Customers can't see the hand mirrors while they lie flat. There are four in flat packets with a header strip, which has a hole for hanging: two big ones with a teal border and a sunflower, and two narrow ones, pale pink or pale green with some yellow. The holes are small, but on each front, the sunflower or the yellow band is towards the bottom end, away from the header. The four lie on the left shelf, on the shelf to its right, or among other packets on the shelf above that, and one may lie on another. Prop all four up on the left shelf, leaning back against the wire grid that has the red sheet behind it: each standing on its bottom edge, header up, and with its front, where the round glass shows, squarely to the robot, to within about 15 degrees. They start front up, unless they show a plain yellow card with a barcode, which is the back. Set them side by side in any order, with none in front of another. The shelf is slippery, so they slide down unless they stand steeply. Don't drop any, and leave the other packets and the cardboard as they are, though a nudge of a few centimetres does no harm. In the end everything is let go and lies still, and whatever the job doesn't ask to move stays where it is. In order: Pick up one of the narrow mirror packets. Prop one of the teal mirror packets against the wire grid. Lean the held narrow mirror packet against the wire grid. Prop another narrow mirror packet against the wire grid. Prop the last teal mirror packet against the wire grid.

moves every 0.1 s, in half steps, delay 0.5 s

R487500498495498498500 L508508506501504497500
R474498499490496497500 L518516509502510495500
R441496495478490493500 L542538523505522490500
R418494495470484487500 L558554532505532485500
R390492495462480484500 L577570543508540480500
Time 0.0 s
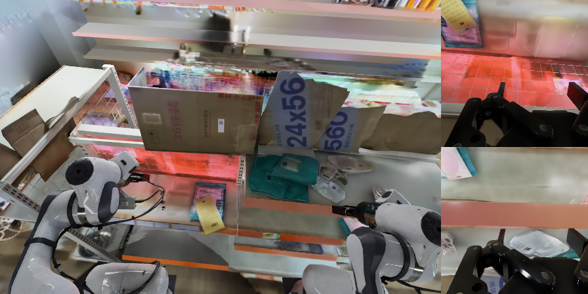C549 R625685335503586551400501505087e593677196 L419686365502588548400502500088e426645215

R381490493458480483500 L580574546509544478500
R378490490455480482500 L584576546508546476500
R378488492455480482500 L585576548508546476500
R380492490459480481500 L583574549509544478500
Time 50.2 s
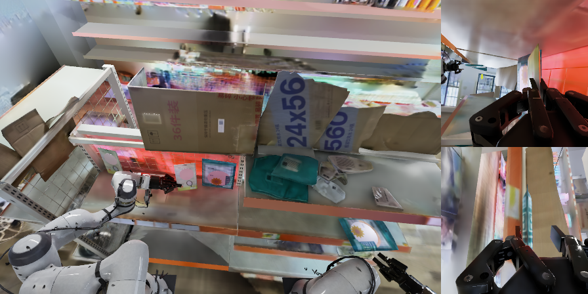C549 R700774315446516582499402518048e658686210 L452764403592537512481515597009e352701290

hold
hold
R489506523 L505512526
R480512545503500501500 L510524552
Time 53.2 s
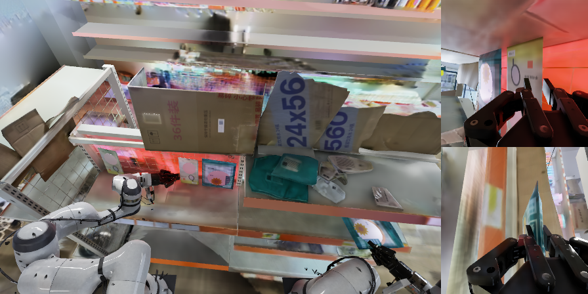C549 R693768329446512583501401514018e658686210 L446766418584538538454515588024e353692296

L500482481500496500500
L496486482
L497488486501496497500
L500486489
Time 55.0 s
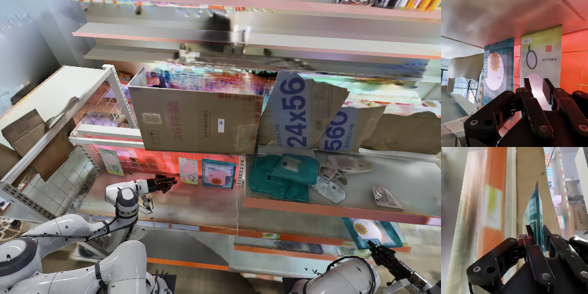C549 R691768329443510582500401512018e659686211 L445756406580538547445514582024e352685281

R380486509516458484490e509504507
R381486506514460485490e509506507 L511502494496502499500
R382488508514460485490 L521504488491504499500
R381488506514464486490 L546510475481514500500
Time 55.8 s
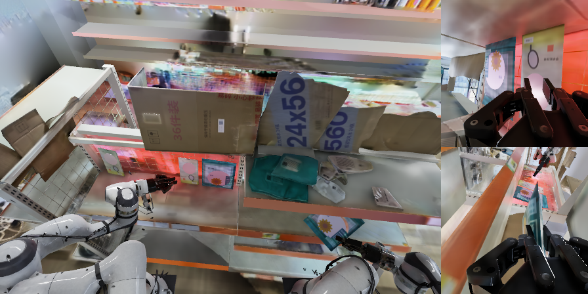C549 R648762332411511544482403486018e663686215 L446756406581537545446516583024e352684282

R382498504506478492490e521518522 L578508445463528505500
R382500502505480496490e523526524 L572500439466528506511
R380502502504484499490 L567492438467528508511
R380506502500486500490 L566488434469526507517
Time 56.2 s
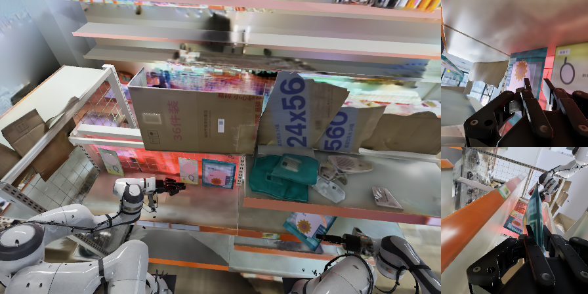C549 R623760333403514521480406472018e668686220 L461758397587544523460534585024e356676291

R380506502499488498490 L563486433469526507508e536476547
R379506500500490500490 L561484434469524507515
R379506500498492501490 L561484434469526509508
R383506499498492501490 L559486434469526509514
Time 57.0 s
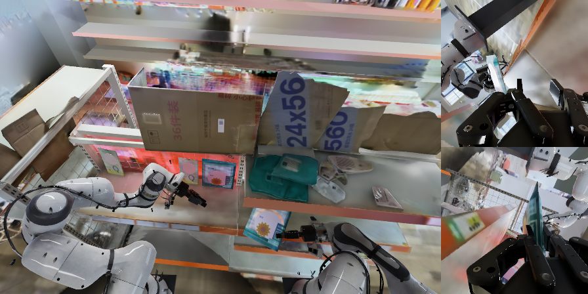C549 R570760332401515495488408464018e681696241 L492755366580546462489574566052e371663316

R471498502 L514496485490506501500
R491498503 L507498495e501510508
R496496501 L504500499
R499496503
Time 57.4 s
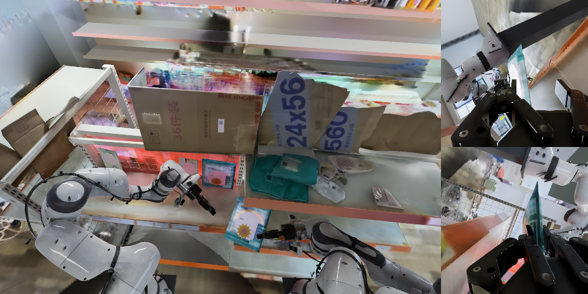C549 R551761332402514488491407464018e687703257 L502753355571542443494584554062e379662325

R499496503
R499496503
hold
hold
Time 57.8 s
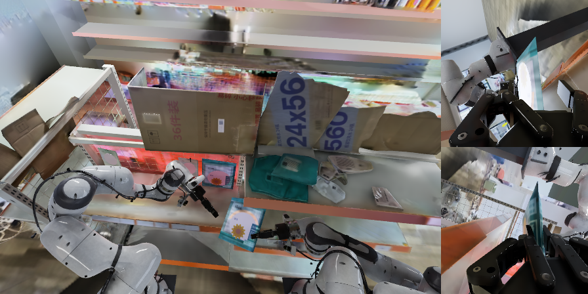C549 R546761332402515487491407464018e688706265 L505752352568539438495587549065e381663328

hold
hold
hold
hold
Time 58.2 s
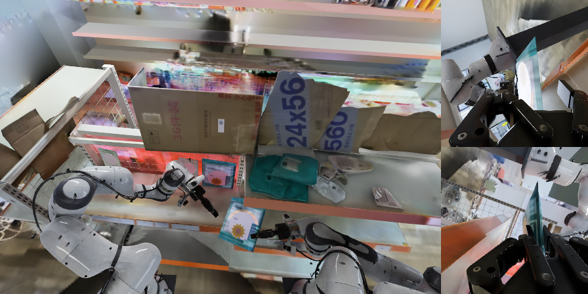C549 R546761332402515488491407464018e688706265 L505752353568539438495587549065e381664328

L516518490490504491493
L529536481481510481493
L541544477478510480488
L538536482485506486494
L514510491495504493495
L511500488499502496495
L516502484497500497495
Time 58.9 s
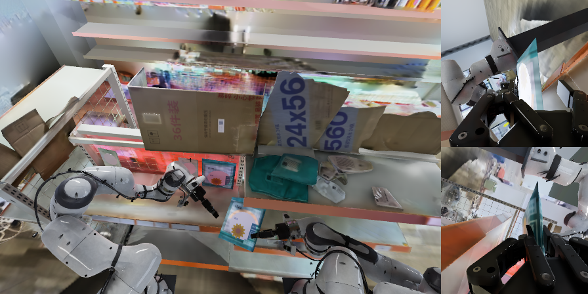C549 R546761332402515488490407464018e688707264 L506753351568534435499589546061e381666330

L522504477497500497495
L520506484497500499494
L511504490499500498495
L509502490
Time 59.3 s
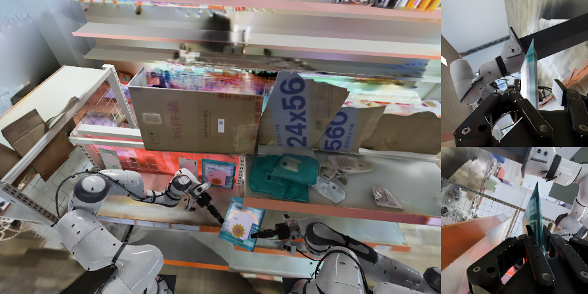C549 R546760332402515488490407464018e688707264 L513759347567523430508592538052e384679338

L511502490
L511502490497500497500
L510502492e499518503
L507502495497500499480
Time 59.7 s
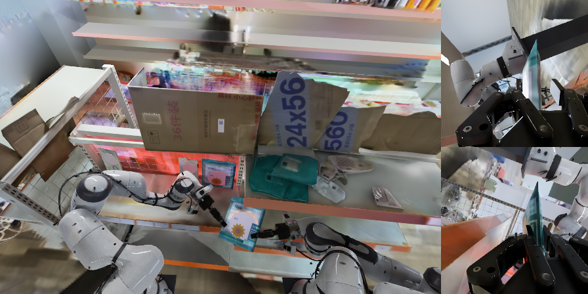C549 R546760332402515488490407464018e688707264 L516760343567521429509593537042e385680340

L503502501500498500480
L502500499500500500461
L501500497499500498471
L501500497499500498481
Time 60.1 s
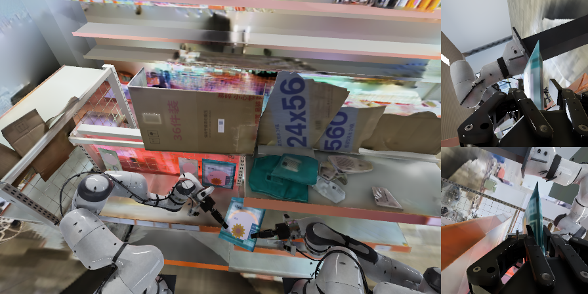C549 R546760332402515488490407464018e688707264 L518761341567520429510593536042e385681340

L501500497499500498482
L501498497499500498483
L501498497499500498483
hold
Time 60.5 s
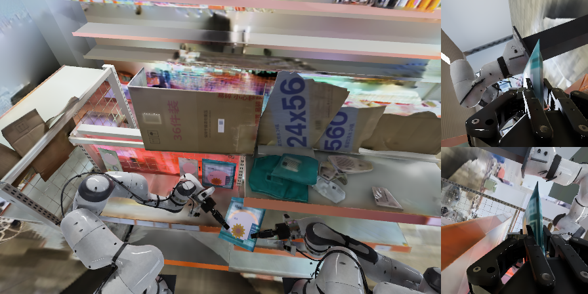C549 R546760332402515488490407464017e688707264 L519761341567520429510593536018e385683340

hold
R500500500500498500514
R502500499500498500510
R507500502500498500536
R513502502498500501528e503482501
R537496504500500500525e500470477 L498502505
R559494505500500500518
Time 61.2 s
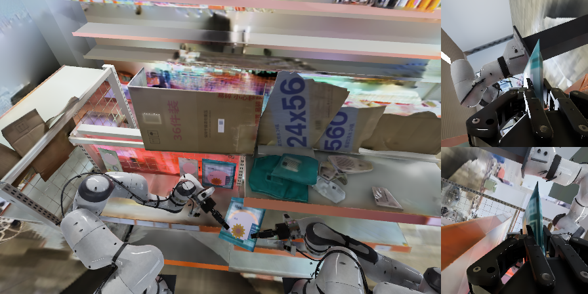C549 R546760332402515488490407464017e688707264 L519761341568519429511593535018e385683340

R576490505500498500509 L484500510504498499490
R577488502 L471500519505496496490
R580490491 L433498543509490490490
R581492484 L406498557514486485490
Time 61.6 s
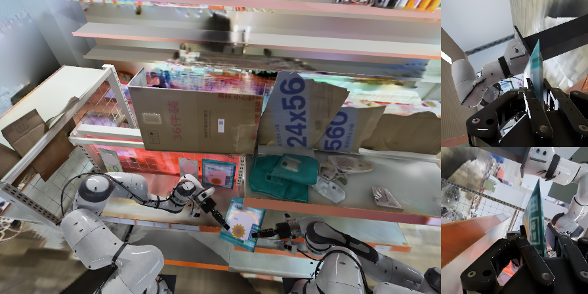C549 R548760333402514488491407464044e688705261 L519761340568519429511593535018e384683340

R586492474 L388498567515482482490
R587490471 L393498563514484480490e432522429
R573492472 L403498562515486482490e444528439
R560494477 L406500565516486484490
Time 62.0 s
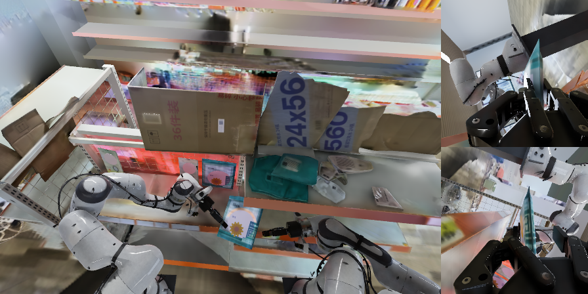C549 R562758334402514488491407464054e686699251 L515761344570520431512592538018e381683337

R535496485 L402500565519484487490
R525498491 L399498561519486489490
R511500496 L403500556521486493490
R505500496 L406500557523488494490e475520454
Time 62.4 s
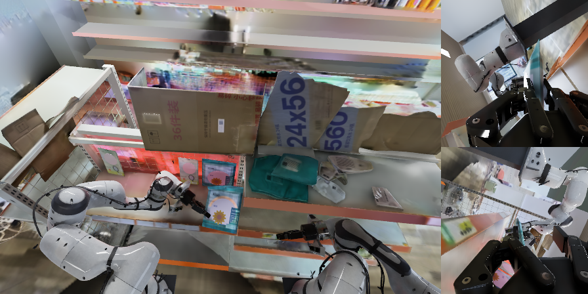C549 R579757330402514488491407464054e681692238 L493761357580517443518585550018e368684324

L407502554527488497490e478520455
L406502552525488498490
L407504550527486503490
L409502549530488506490
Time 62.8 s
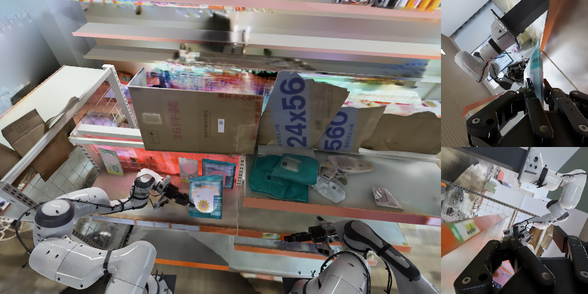C549 R586756327402514487491407464054e678689233 L472761371588517455519575563018e361687313

L409504547531488510490
L408506545531488510490
L408506545531488510490e489512462
Re497508492 L410504545531488508490e489516464
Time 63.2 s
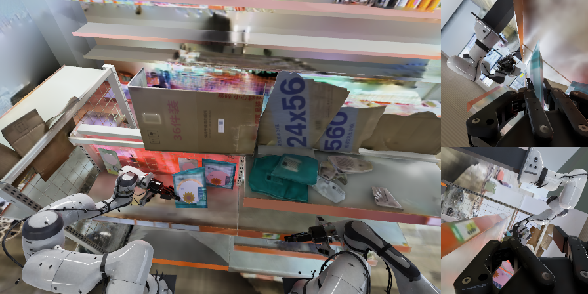C549 R586756327402514487491407464054e678689233 L452762382592523467513562578018e356690304

Re497508492 L410504547531486508490
L414508545531488508490
L429504540526490508490
L442502533521492505490
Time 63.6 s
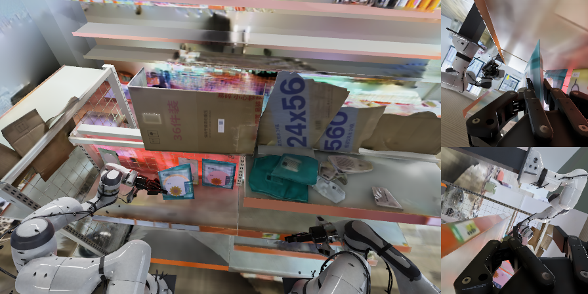C549 R586756327402514487491407464054e678688233 L430763394592536484500540592018e354688296

L465504521514494504490
L477502512507496502490
L492500507
L498500505
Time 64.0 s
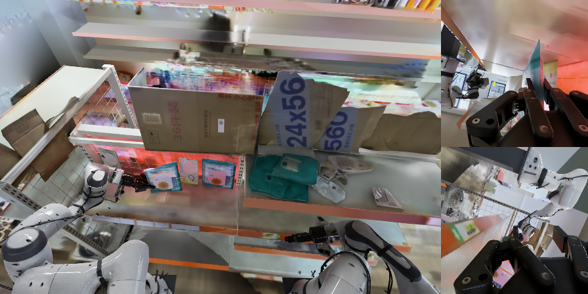C549 R586756327402514487491407464054e677689233 L414764402590543500490521597018e352690290

L503500503
hold
hold
hold
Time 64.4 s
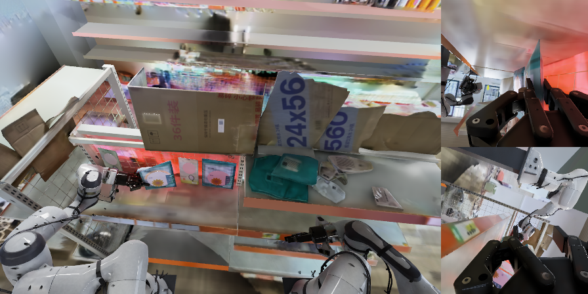C549 R586756327402514487491407464054e677689233 L406764406589545507486513598018e352691289

L503512527
L505524551
L508532563
L507528557
L498518530
L494512513e508492523
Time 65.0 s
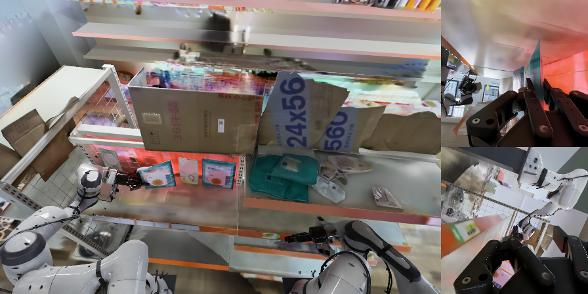C549 R586756327402514487491407464054e677689233 L406764406589545507486513598018e352692290

L498510505e505484515
L500508506
L502504506
hold
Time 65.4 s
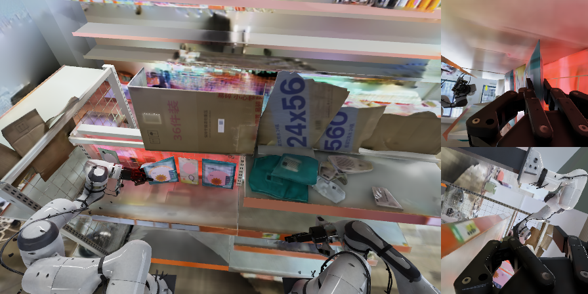C549 R586756327402514487491407464054e677689233 L408770418589545507486513598018e354696301

L496502501502498499514
L497502503500494500506
L495502510501486502518e497482491
L498498513500482500510e497480486
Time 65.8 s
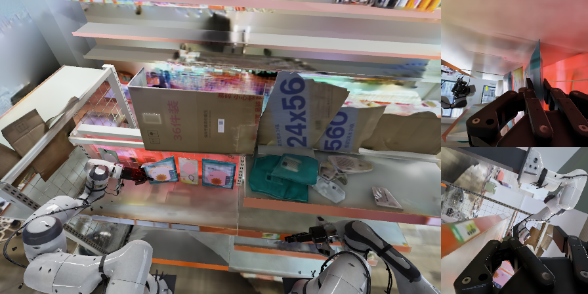C549 R586756327402514487491407464054e677689233 L408771419589545507486513598018e355696303

L493496524501474502510
L489496529500470500500
L489498529500468500500
L488496526500472500500
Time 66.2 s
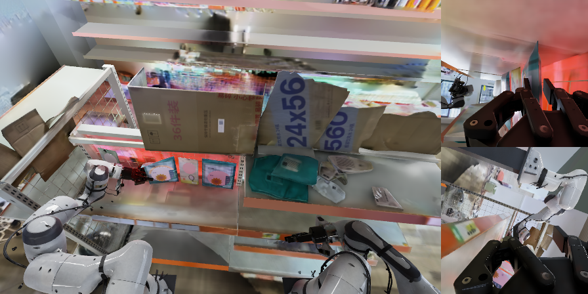C549 R586756327402514487491407464054e677689233 L407772420589545510483512598025e355696303

L479488512500482500500
L473480497500492500500
L468468475500494500500
L474460463500494500500
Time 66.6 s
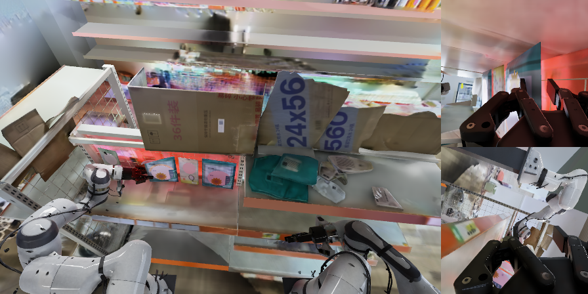C549 R586756327402514487491407464054e677689233 L405772425585545526465513593036e354693299

L487448441500488500500
L492440431500482500500
L504438427501484502500
L508442432500488500500
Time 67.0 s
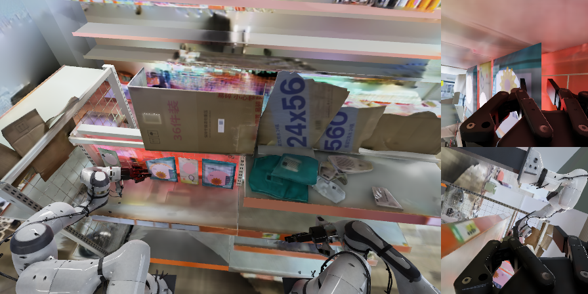C549 R586756327402514487491407464054e677689233 L400770427582545536455512588036e353691293

L515448448500492500500
L522450454
L528452454
L526452455
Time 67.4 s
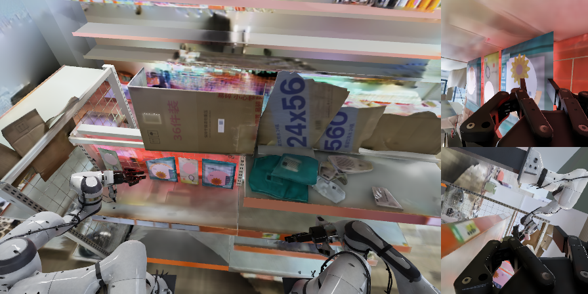C549 R586756327402514487491407464054e677689233 L397758413578545544446512583036e353682277

L514472474
L506492492
L499502504
L502500506
